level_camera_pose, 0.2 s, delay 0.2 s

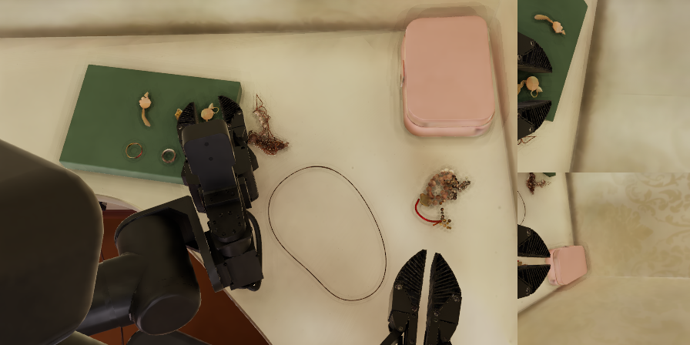R 104 670 163, 21 28 94, 97 3 -23, 8. L -142 827 421, -20 37 91, 98 0 22, 32. Camera 870, -8 93 37, 100 9 0
R526667291521528594597503477008 L465707355480537591598500522032

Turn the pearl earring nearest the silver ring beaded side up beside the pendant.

R526668291521528594597502477007 L464707355480537591598499522008
